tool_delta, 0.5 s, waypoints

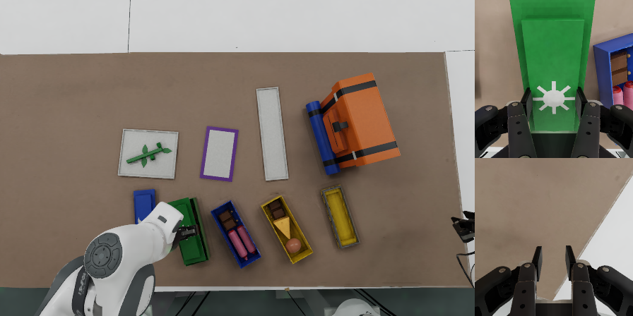R 592 707 -74, 12 99 8, 87 -14 47, 32. L -162 780 -122, 19 98 -5, 96 -17 24, 50. Camera 870, -1 99 12, 100 1 0

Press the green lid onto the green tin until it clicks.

R500500500500500500501 L495505514498497500460
